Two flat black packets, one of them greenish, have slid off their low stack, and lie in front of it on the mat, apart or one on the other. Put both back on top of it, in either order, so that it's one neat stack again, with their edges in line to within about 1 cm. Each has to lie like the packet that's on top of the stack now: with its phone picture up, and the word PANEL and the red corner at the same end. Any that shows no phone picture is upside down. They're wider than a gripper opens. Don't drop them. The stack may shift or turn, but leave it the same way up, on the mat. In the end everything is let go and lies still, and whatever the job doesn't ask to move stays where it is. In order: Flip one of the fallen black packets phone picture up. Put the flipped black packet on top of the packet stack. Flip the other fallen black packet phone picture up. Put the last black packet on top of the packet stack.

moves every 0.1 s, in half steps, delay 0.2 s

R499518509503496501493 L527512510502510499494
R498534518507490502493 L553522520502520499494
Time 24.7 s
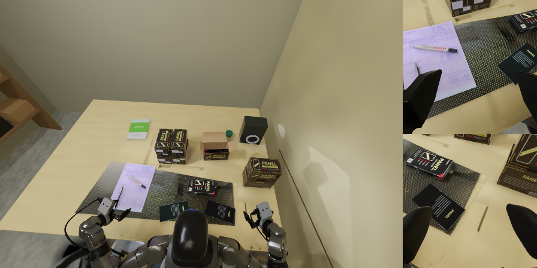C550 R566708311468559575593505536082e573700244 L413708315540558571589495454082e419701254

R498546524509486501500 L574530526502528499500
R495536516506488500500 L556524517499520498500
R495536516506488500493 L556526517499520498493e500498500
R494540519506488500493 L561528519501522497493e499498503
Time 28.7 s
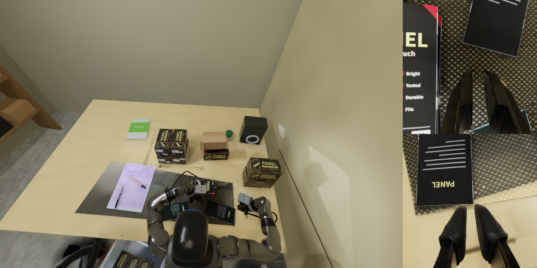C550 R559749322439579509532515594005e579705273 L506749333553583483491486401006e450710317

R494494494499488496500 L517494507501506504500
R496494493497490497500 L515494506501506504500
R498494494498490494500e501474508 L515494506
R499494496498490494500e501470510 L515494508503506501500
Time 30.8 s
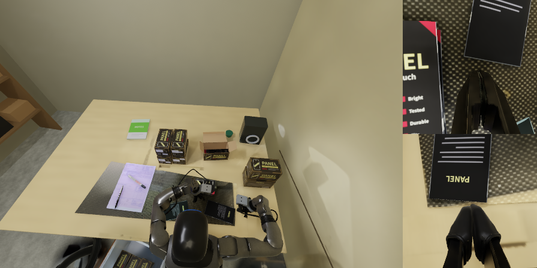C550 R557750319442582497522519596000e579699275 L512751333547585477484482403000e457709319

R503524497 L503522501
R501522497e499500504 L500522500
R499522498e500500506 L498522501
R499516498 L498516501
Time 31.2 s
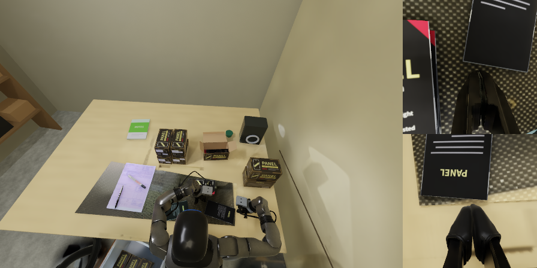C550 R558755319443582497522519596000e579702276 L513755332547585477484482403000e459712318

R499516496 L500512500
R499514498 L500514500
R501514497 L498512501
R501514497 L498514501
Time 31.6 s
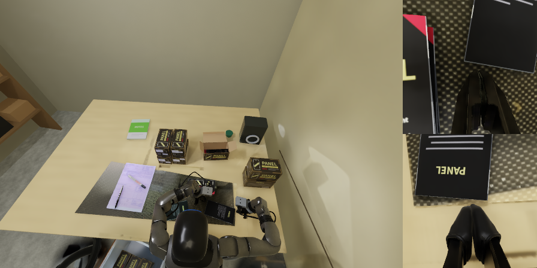C550 R558757319443582497522519596000e579702276 L513757332547585477485482403000e459713318

R501514497 L497516499
R499514498 L498516501
R501514497 L496516501
R501514496 L496516501
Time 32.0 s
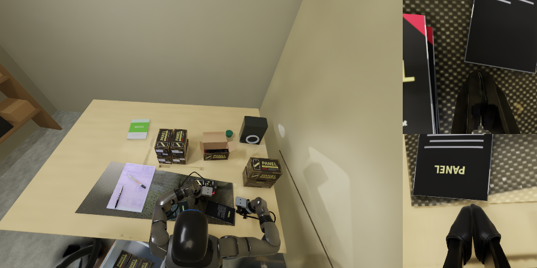C550 R558758319443582497521519596000e579703277 L513758332548584476484482403000e459713318

R501514496 L496516499
R501514496 L496516499
R501514496 L496516501
R501514496 L496516499
R501514496 L496516499
R501514496 L496516501
R501514496 L496516499
R501514496 L496516499
R501514496 L496516499
R501514496 L496516501
R501514496 L496516499
R501506496 L496508501
R499498496 L497500499
R497496497 L501496497
R495492497 L505494496
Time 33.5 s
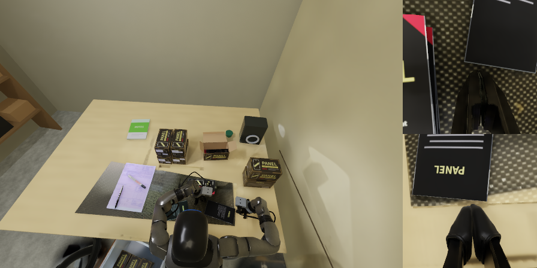C550 R558758319443582497521519596000e579703277 L513758332548585476483482403000e459713318

R486494503 L513494496
R482500504 L519496494
R479502505 L520498496
R478504503 L520498496
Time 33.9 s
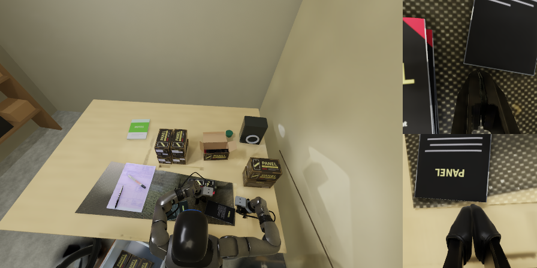C550 R557756319444583497523519595000e579702277 L514757332547585477485482403000e460713318

R478500503 L518496496
R480498503501496504500 L517492494500502494500
R480484503504496505500 L517480494500504494500
R482472502504494507500e501476502 L516468492499504492500
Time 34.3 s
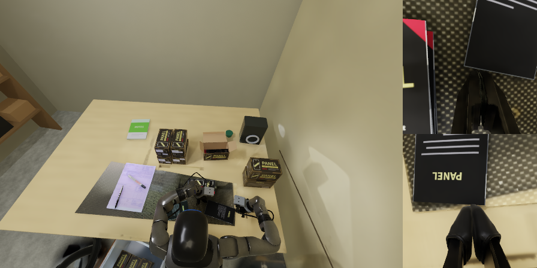C550 R557757320446584497526520594000e579702277 L515758332545586478488481402000e461713318

R479466501510490509500 L516462490504510488500
R477470501515488512500 L513462487507516483500
R473474503524482515500 L509464489515524476500
R473472509533478516500 L509466489521528470500
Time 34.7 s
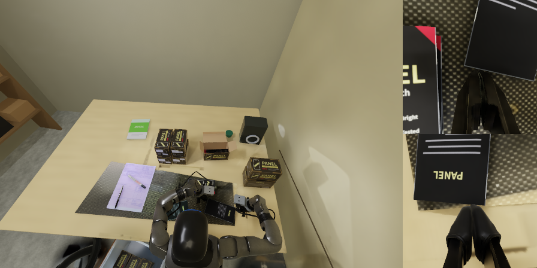C550 R557753320447584498524518595000e579698277 L515754333546586481488485402000e460712318

R472470511540476518500 L507470489525532468500
R475470515542476518500 L508470491527532468500
R476468517543476515500 L510470492530534469500
R477466518544478513500 L509470490530532469500
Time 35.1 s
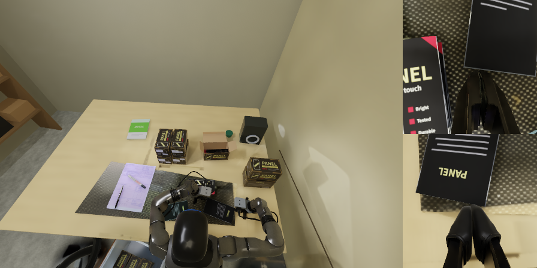C550 R555750319442581503513505599000e579694275 L513750333555582484474499403000e453712317

R477468514544478513500 L509470490530534469500
R475466515546476512500 L508468491530532471500
R478466516547476509500 L508468491533532472500
R478468516547476507500e504518480 L509470489533534472500
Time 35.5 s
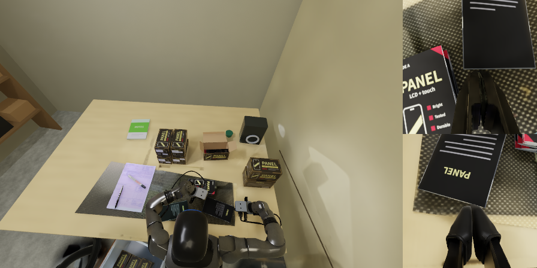C550 R553747320437577513501485599000e579691273 L511747334564576488460519410000e447713315

R478468516547476507500e506530475 L509472489535534473500
R479468513546476506500 L509472489535532473500
R478470510545476502500 L509472489536532475500
R479472507544476500500 L511470488537534477500
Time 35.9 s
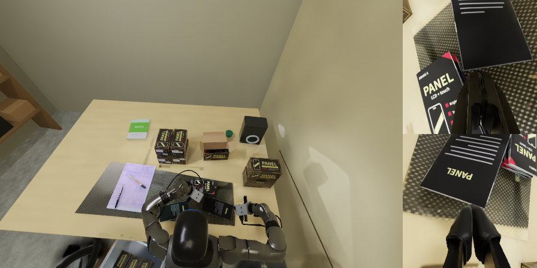C550 R552744322434572522490462592000e579693270 L510744335570571492451540423000e442714312

R477474506544476500500 L509472489537532477500
R473474503544474500500 L507474489537530477500
R473476503544476498500 L507476489536530482500
R473476503542476494500 L507476489539530483500
